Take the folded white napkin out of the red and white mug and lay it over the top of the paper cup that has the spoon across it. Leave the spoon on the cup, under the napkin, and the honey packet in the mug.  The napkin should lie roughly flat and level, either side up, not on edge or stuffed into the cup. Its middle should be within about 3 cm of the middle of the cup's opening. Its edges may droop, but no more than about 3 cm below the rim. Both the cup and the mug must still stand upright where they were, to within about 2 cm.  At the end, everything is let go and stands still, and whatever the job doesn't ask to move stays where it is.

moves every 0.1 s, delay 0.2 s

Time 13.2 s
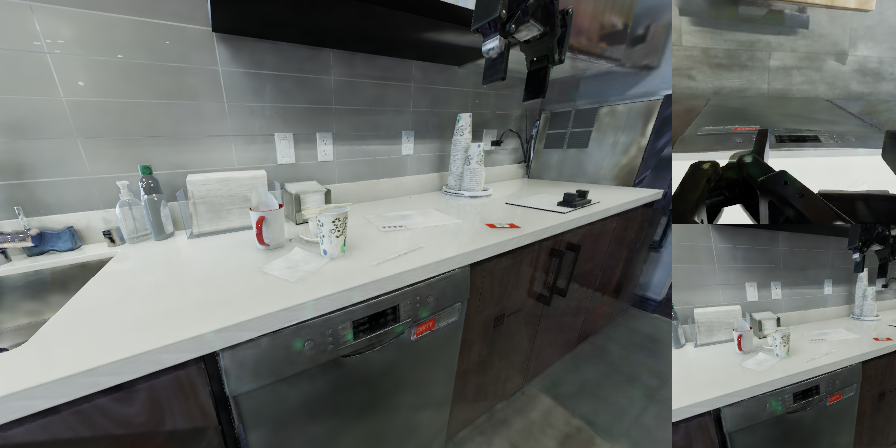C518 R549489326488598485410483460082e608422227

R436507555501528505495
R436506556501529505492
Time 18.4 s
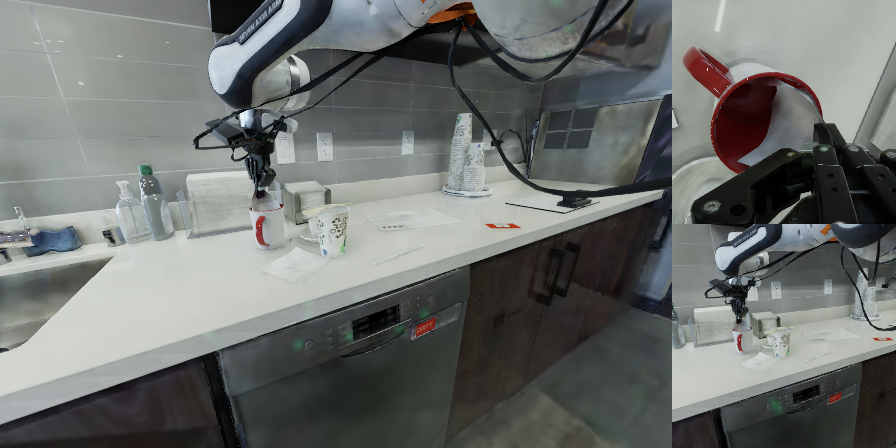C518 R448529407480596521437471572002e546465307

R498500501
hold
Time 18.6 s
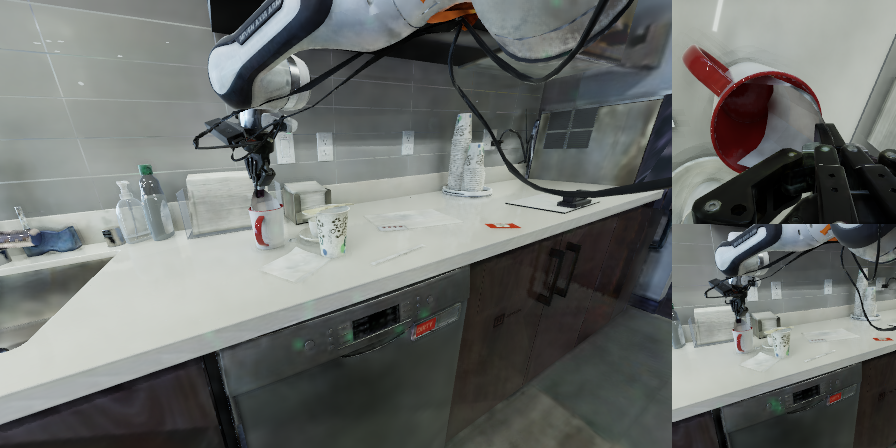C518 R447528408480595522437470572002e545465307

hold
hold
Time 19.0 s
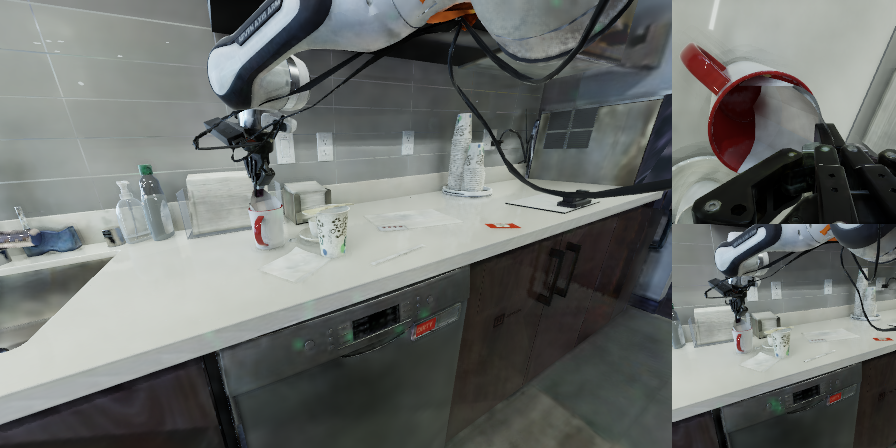C518 R447528408479595523436469571002e545465307

R501502499
R501502499
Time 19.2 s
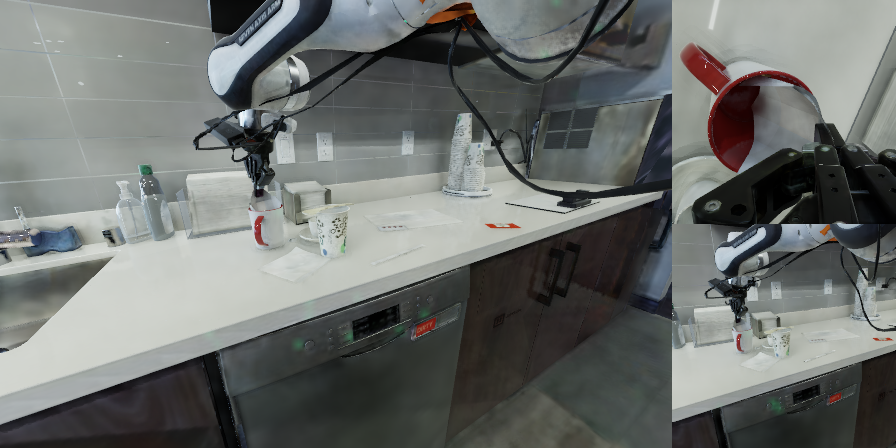C518 R447528408479595523436469571002e545465307

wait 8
R502491497
R504481496
R507459492500500501498
R510439489
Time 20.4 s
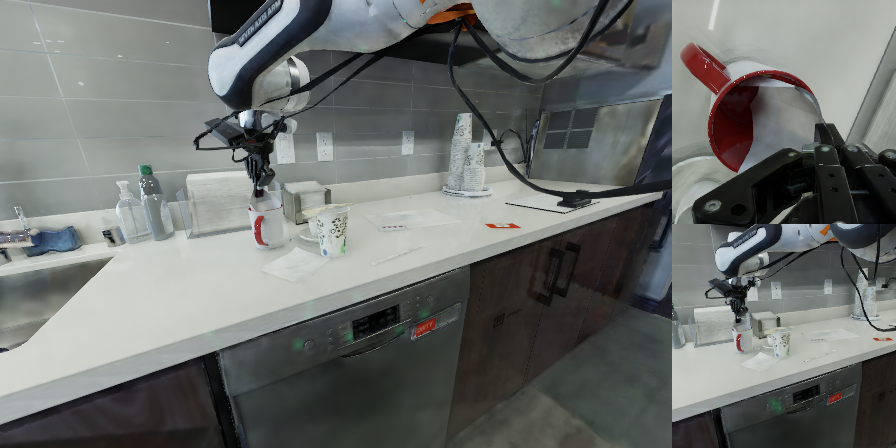C518 R447528408479595523436469571002e545465307

R515422484502494503498
R519415480504488504498
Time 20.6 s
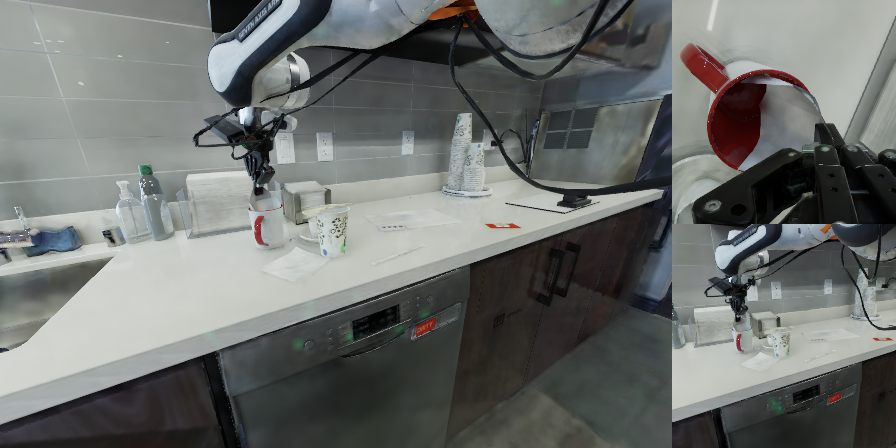C518 R447523408478595524437468571002e546462306

R530426476506481507498
R537439473507477509498
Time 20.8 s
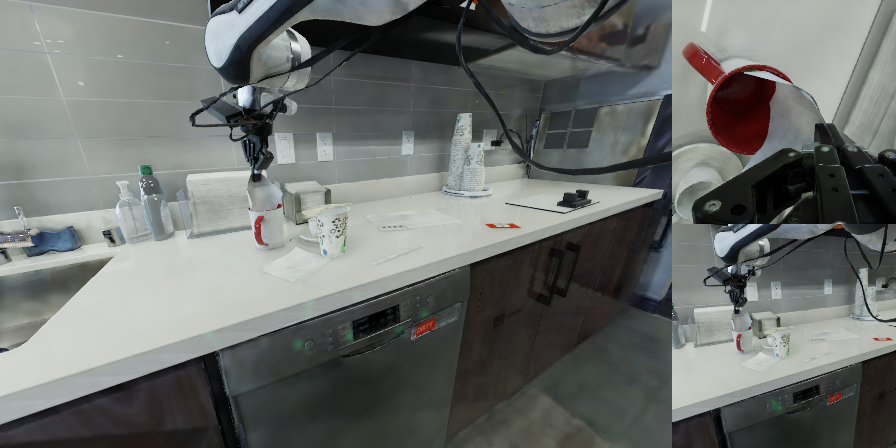C518 R448512407475594525435465567002e549456304

R545462471508474511498
R551478469509474511498
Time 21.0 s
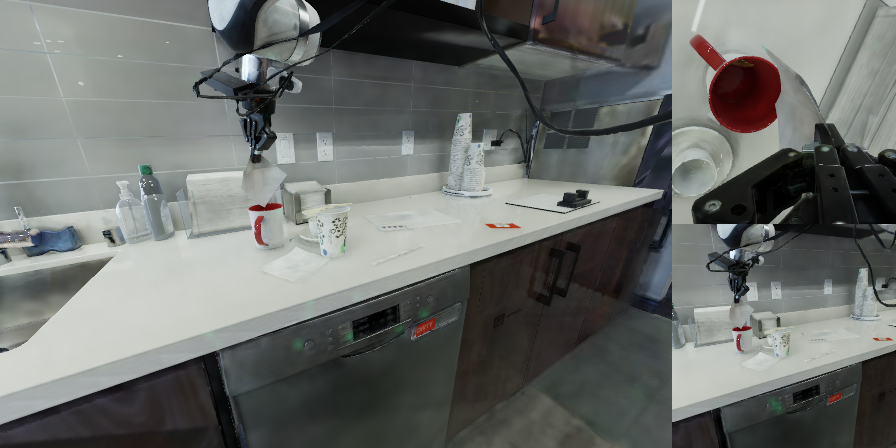C518 R450501406467591525430458558002e555448301

R552490467509475512498
R550497467509477512498
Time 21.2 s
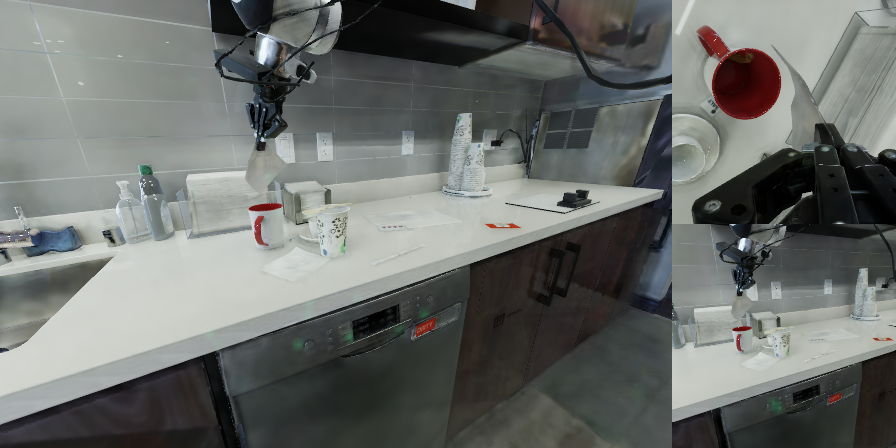C518 R456497404457587523427451547002e563439298

R546499468509479513498
R542498471509482514498
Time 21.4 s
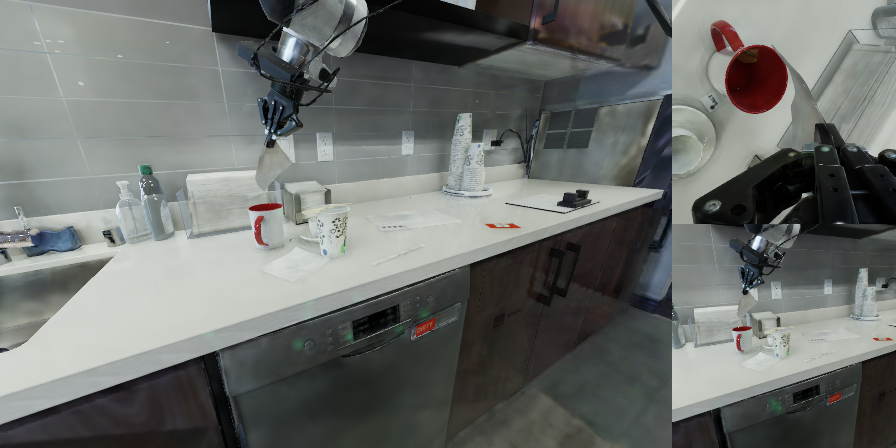C518 R463497401448583520426444537002e570433294

R539497473509484515498
R536496475509486517498
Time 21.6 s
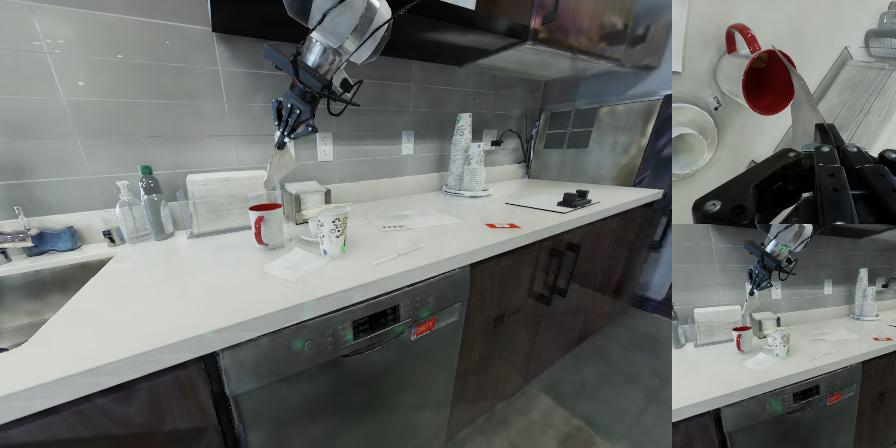C518 R470499398439578517428437528002e576429290

R535496476509490518498
R534496477509493520498
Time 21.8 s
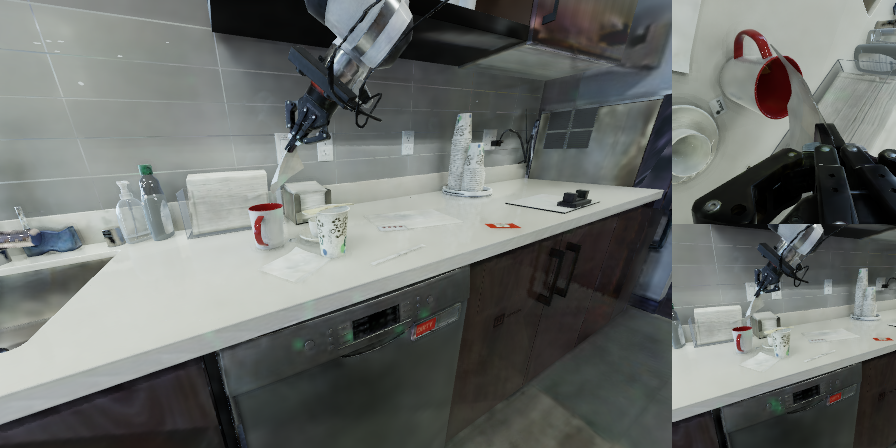C518 R476500395431571515432430522002e579426286

R535497475509495522498
R535498472509496524498
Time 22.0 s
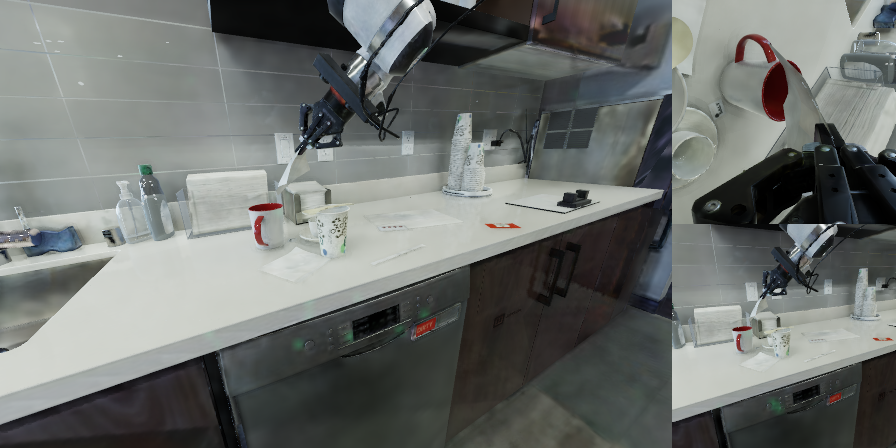C518 R482502393424563516439422518002e582424283

R536499471509496526498
R536501471509496527498
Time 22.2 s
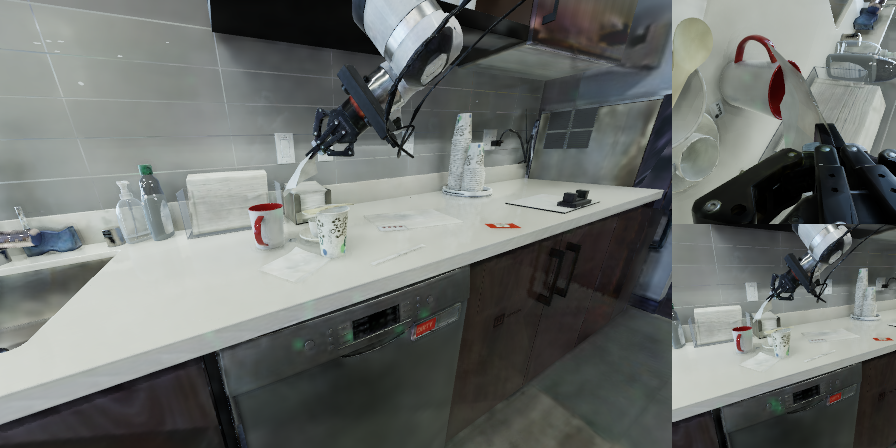C518 R488505390417553518449415515002e584423280

R532499474509496526498
R527497478509497525498
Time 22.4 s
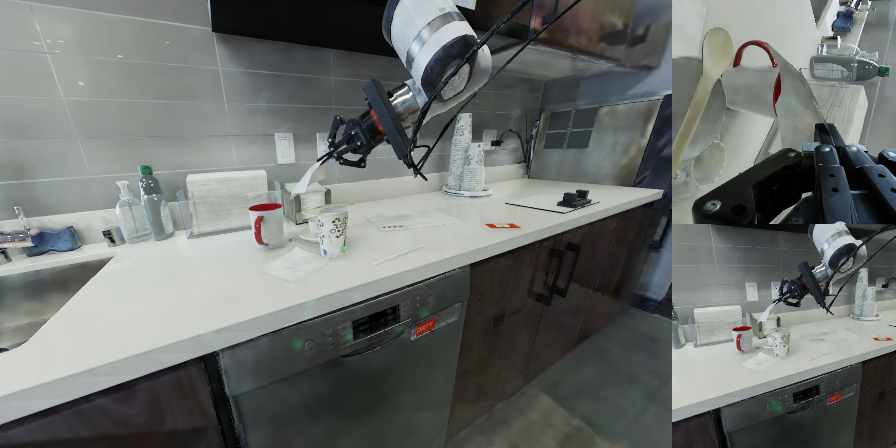C518 R495508386411541519460409513002e586422278

R517491483508497520498
R509487487507497516498
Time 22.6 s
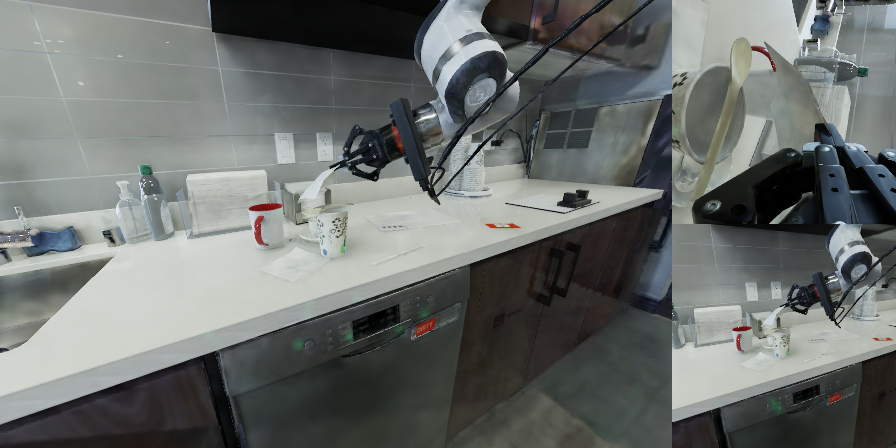C518 R501512383407530520471405510002e587421278

R499482493506496511498
R492480497505496507498
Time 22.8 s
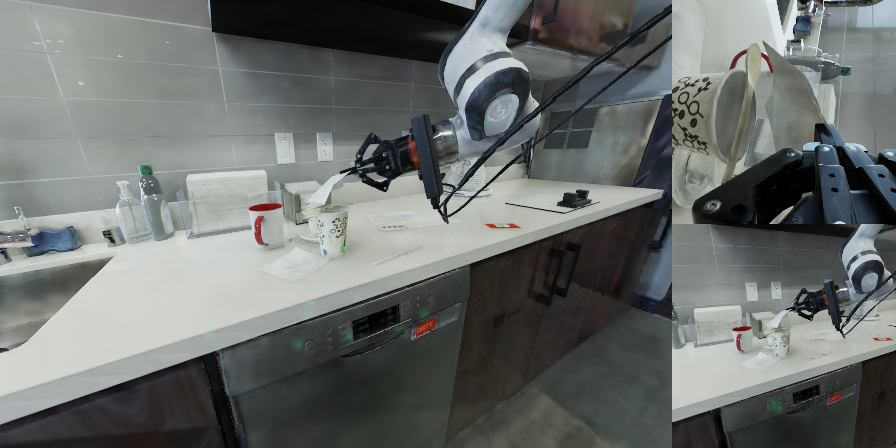C518 R505514380405523522479403508002e588421278

R489479500504496505498
R488478502504496505498
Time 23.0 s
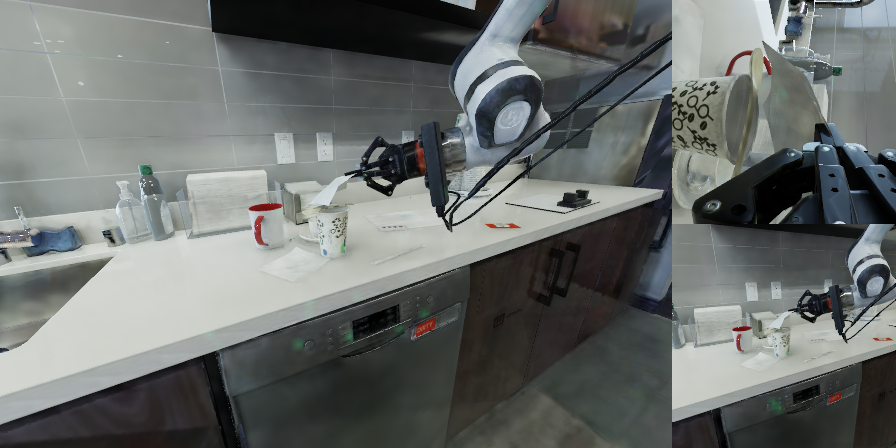C518 R506514379405520522481402507002e589421278

R488479502503496505498
R489479502503496504498
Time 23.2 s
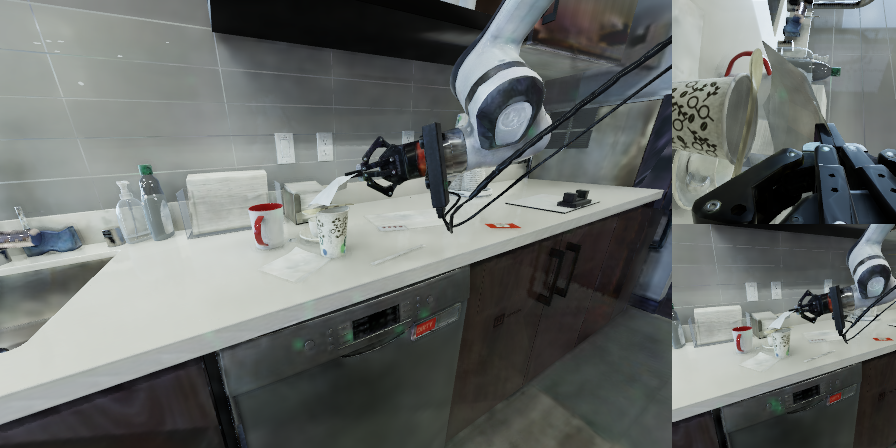C518 R506514379404520522481402507002e589421278

R491482503503497503498
R493486504502498502498
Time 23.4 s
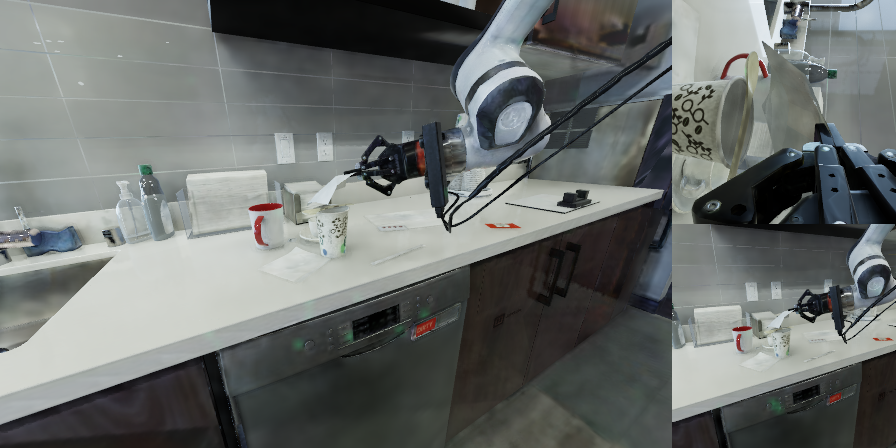C518 R505512379404517521483402506002e589421278

R496492502
R498497501
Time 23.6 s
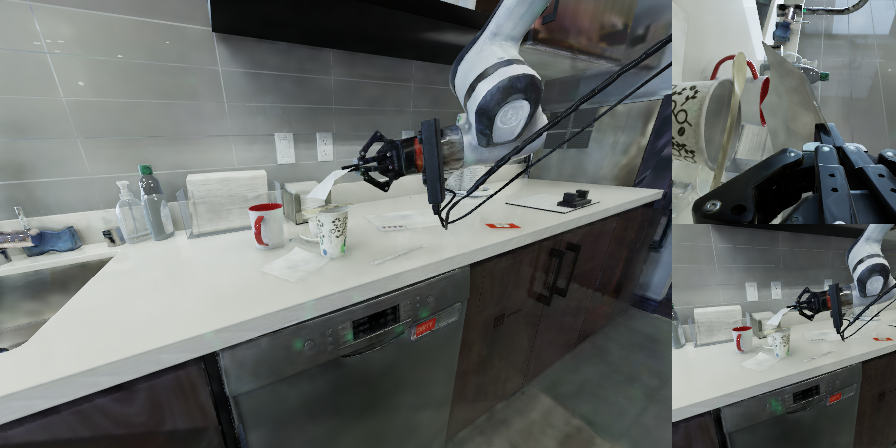C518 R504509379403516520485401504002e589421278

hold
R501502500
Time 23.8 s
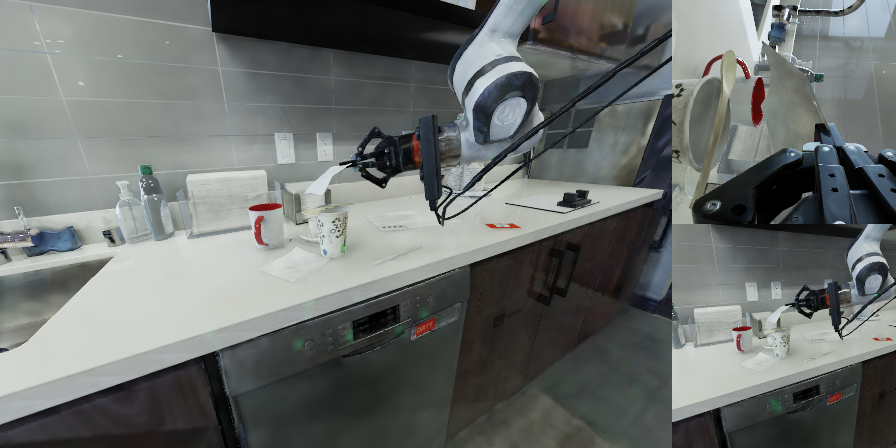C518 R503508380403515520485401503002e589421278

R501503499
R500503499
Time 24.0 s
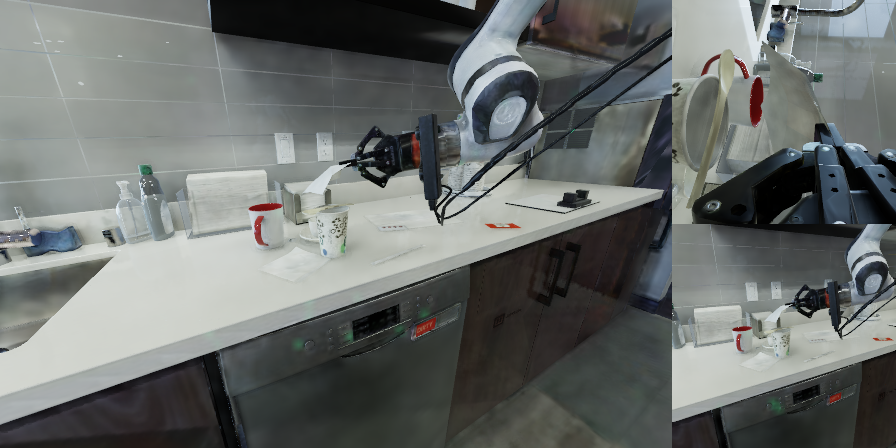C518 R503508380403515520485401503002e589421278

R500503499
R500503499
R500502499
hold
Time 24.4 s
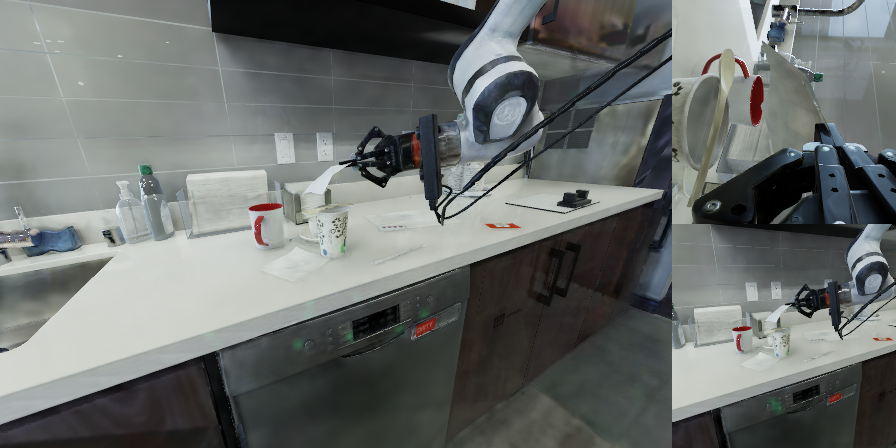C518 R503508380403515519485401503002e589422278

hold
hold
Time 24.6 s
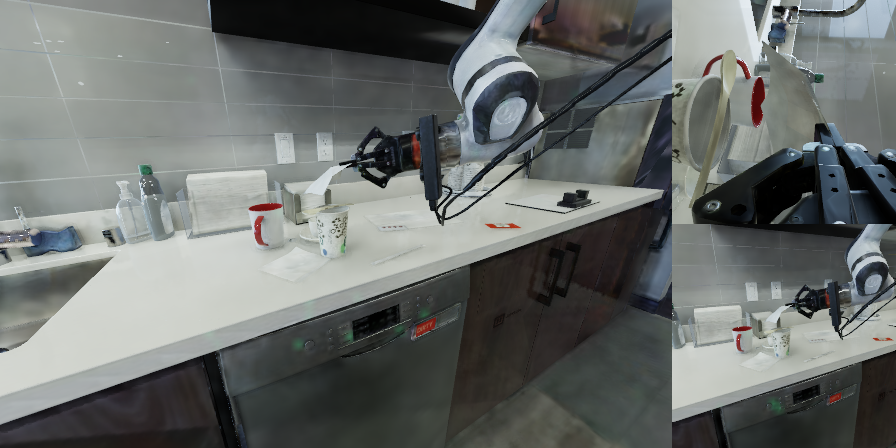C518 R503508380403515519485401503002e589422278

hold
hold
